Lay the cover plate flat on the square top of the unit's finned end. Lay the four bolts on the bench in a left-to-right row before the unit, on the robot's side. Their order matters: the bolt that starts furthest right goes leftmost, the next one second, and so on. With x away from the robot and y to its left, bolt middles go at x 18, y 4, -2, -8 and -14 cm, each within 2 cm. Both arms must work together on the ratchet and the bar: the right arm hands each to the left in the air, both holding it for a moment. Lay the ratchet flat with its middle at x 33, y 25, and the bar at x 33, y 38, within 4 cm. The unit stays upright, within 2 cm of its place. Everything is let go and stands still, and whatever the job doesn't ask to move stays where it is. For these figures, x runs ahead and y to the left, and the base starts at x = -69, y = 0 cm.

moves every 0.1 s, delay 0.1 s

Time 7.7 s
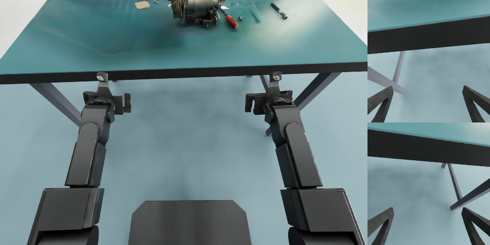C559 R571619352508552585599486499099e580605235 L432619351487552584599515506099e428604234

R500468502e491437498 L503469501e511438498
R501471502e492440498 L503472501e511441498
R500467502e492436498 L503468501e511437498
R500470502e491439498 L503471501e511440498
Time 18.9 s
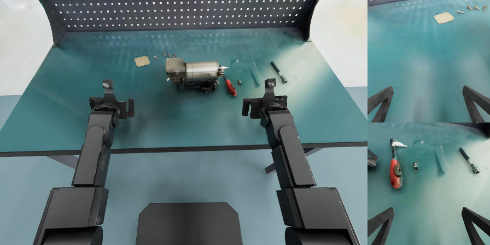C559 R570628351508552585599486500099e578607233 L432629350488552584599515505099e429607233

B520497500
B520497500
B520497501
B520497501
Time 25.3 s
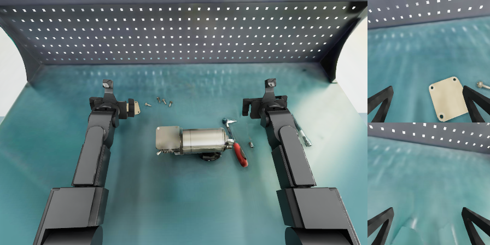C560 R573628351508552585599486499099e581607234 L435629351488552584599515505099e433607233

B521497501
B521497501
B521497501
B520497500
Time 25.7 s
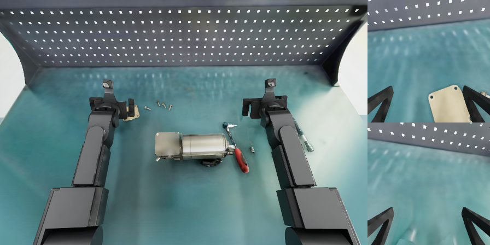C560 R577630352509552585599486498099e584609233 L439631353489552585599515504099e435609235

B515497500
B510498500
B505498500
hold
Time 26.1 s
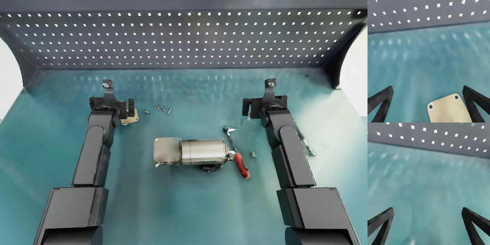C559 R573624355508552585599486499099e581603236 L435625354488552584599515505099e433603236

hold
hold
L508498499497502500460
L516497499494504501460
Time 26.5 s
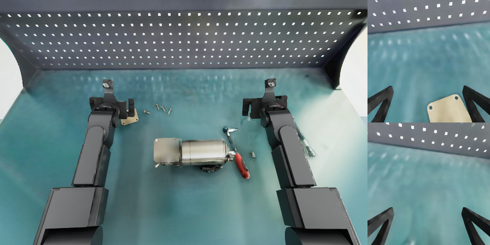C560 R572629350509552585599486498099e577609232 L434631351489554583599515503085e429608235

L530492501491509502460
L544489503487513503470
L551487506484515503486
L554489506483517503500
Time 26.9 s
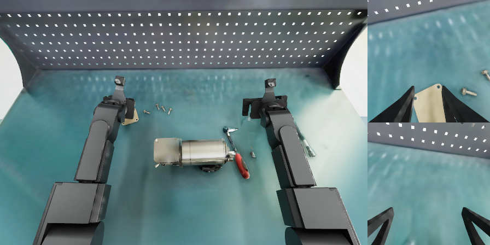C560 R572629350509552585599486498099e577609232 L447631350498571570597518485034e430607241

L555494506482518502500
L553501504480518502500
L547508504479517503500
L545511503478517504500
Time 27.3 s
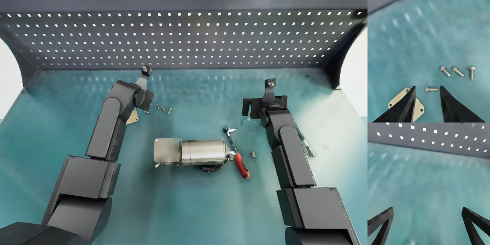C560 R572629350509552585599486498099e577609232 L466629351509587548589514457034e433603256

L541513502478516503500
L539514502479516503500
L528517501483512503500
L521519499486509502500
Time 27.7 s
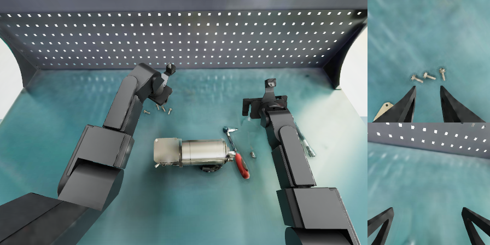C560 R572629350509552585599486498099e577609232 L480632352512597522578505437034e439598270

L511520497491505501500
L505519498496502501500e495493509
L502512498e494495505
L496506498498501502500
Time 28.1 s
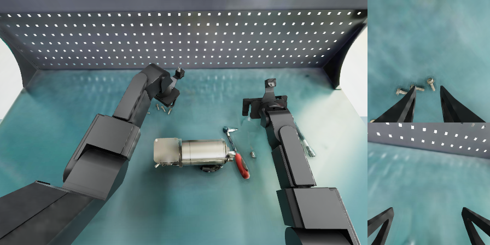C560 R572629350509552585599486498099e577609232 L485638350513598514574500433034e440595274

L494502501
L494501502
L495501502
L495501501
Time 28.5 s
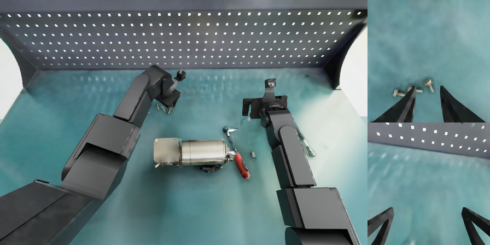C560 R572629350509552585599486498099e577609232 L485638350512598514574500433034e440595275

L496501500
L498501500
hold
hold
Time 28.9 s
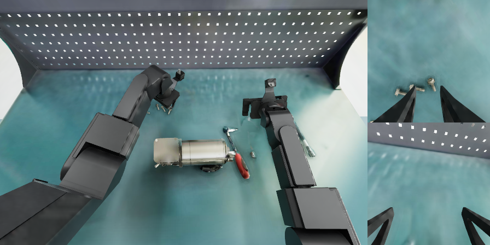C560 R572629350509552585599486498099e577609232 L484639350512599513574500433034e439595275

hold
hold
L502504498
L504509497
L504514495
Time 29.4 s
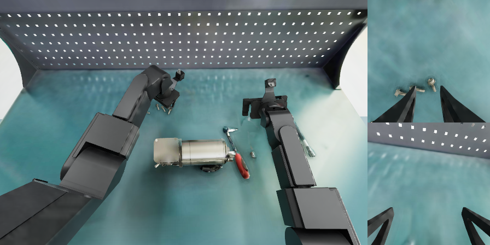C560 R572629350509552585599486498099e577609232 L484639351513598514575500433034e439595275

L503517495
L503516495
L503516494
L503512494
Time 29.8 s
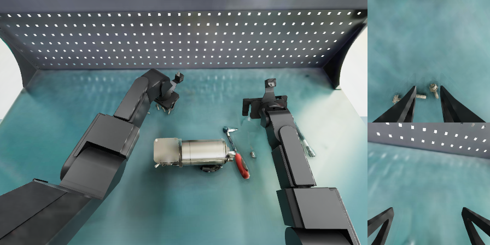C560 R572629350509552585599486498099e577609232 L483644351513598514575500434034e439595275

L504510494e497498501
L504507495e497498501
L502505495
L499502498
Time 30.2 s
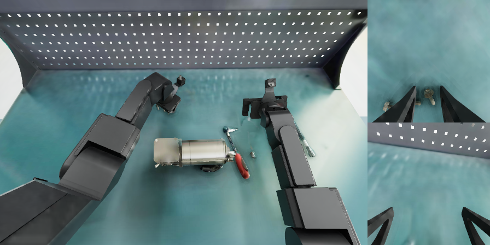C560 R572629350509552585599486498099e577609232 L485646350512598513575499434034e439594276

L500502498
L500502498
L501502498
L501502498
L501501498
L501501498500500501467
L500501499500500501467
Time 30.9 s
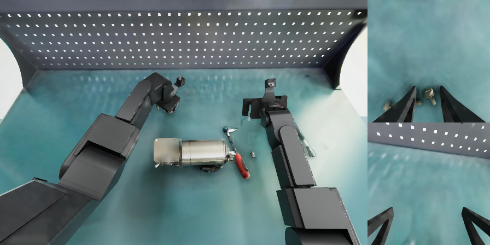C560 R572629350509552585599486498099e577609232 L484646350512598513575500434021e439594276

L501500499500501500480
L500500499500500500491
L500500499500500500491
L500500499500500500491
L500492499
L500484499
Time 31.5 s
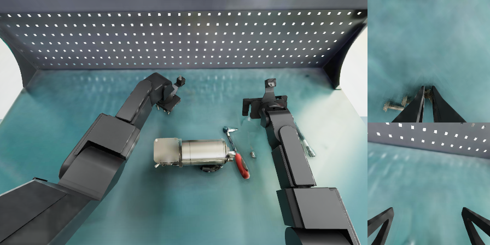C560 R572629350509552585599486498099e577609232 L484646350511599512575500434011e439594275

L502465498
L503449497502501498491
L504436490504503497491
L503432481505504498491e426444533
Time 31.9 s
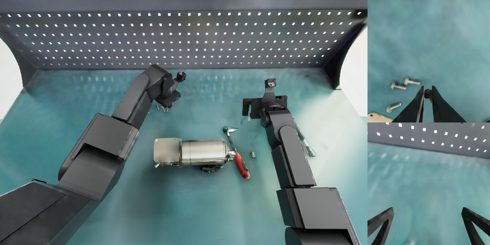C560 R572629350509552585599486498099e577609232 L488632345518598508576491436011e432589277

L489437470508510508491
L499436461507512504491
L513447446505515500491e462447518
L511454441506516501491
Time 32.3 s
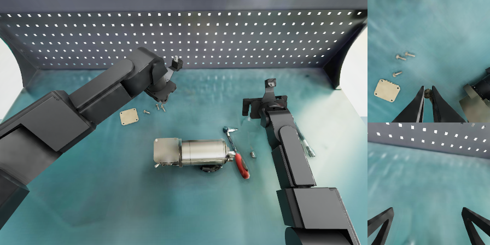C560 R572629350509552585599486498099e577609232 L483611332511599512570501429011e410570286

L506461437506515500491
L507468432504516499491e481466506
L507477427503517500491e488472506
L504481429505518500491
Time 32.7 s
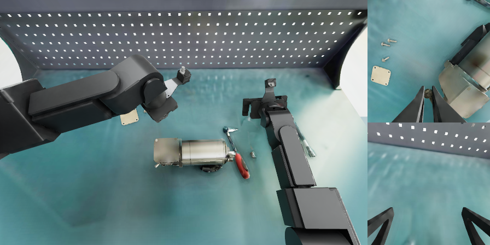C560 R572629350509552585599486498099e577609232 L484600309512598516558506419011e403559289

L504492426503518500491
L502501423501518500491e506497506
L500513425501519500491
L499519430501520500491
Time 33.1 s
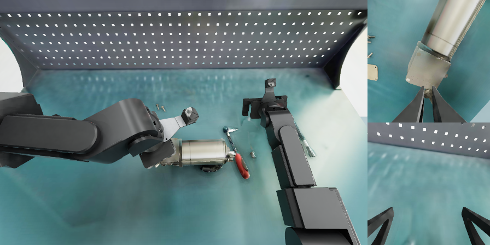C560 R572629350509552585599486498099e577609232 L485601284515597522539515409011e403558289

L497535434496518501491e506524490
L495545440494518501491e503522488
L492553460495516502491
L489564472492513504491
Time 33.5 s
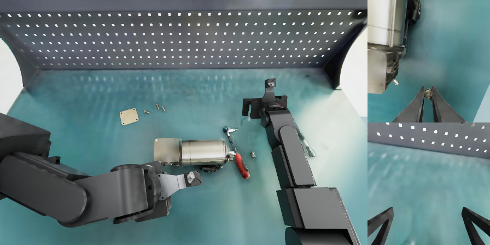C560 R572629350509552585599486498099e577609232 L485617262522597514514511402011e404565286

L487566490493510506491
L488562502494508505491e496506491
L490547507495504504491e496507490
L492534510497499503491
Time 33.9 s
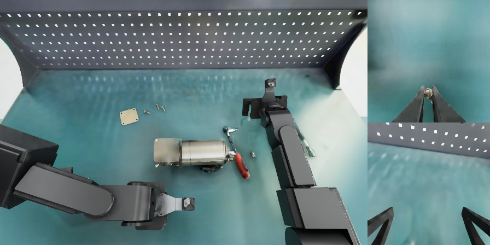C560 R572629350509552585599486498099e577609232 L482640258518598501499501400011e403568283

L497520509
L499515504
L501507500
L503503498e500505495
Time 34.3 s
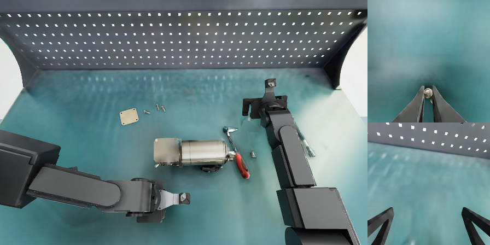C560 R572629350509552585599486498099e577609232 L480646260517599501500501400011e402569281

L504499499e500504496
L504499500
L502499503
L503499503
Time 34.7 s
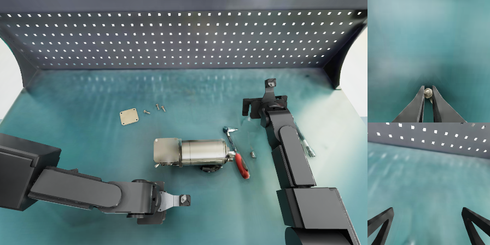C560 R572629350509552585599486498099e577609232 L480646259517598500500500400011e402570280

L502499502
L502499501
hold
hold
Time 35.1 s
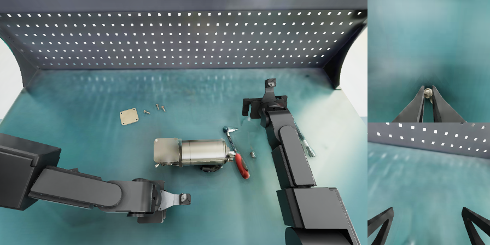C560 R572629350509552585599486498099e577609232 L481646260518598500500500400011e402570280

hold
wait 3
L500499499500500500537
L500499500500500500537
L500499500500500500530
